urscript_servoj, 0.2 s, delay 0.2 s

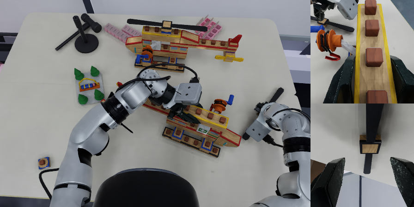R joints -45 -68 31 31 -63 -42 49, 328 -369 53, 36 -33 -87, 67 75 -2, 55. L joints -82 18 -51 31 -34 22 -69, 275 -121 160, -30 -80 -52, -93 36 0, 31. Camera 63 -5 700, 42 1 -91, 1 -100 0
servoj([-0.7859, -1.1940, 0.5497, 0.5432, -1.0964, -0.7312, 0.8568]) # right
rq_move(82) # right
servoj([-1.4328, 0.3088, -0.8946, 0.5424, -0.5894, 0.3917, -1.2009]) # left
rq_move(157) # left

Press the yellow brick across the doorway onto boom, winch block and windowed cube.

rq_move(81) # right
servoj([-1.4263, 0.3097, -0.8971, 0.5452, -0.5885, 0.3901, -1.2019]) # left
rq_move(255) # left
